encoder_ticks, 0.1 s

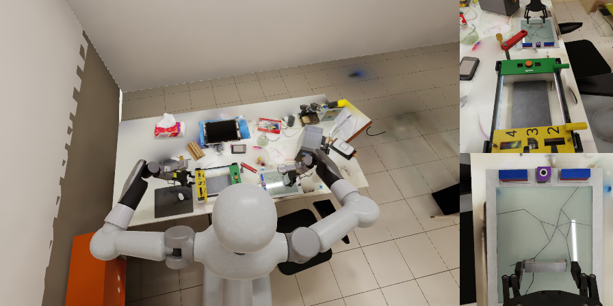R joints 87 61 -110 -78 27 -2 64, 416 -302 39, -5 37 -93, 99 15 0, 68. L joints -36 80 41 -102 -37 15 -70, 362 249 173, 8 -69 -72, -99 -12 0, 30. Camera -80 33 1331, 46 1 -89, 0 -100 -1
3035,2746,794,1160,2353,2028,2776,68,1639,2956,2513,892,1622,2217,1254,30

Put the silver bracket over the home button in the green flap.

3018,2737,789,1172,2353,2020,2759,69,1639,2956,2513,892,1622,2217,1254,30
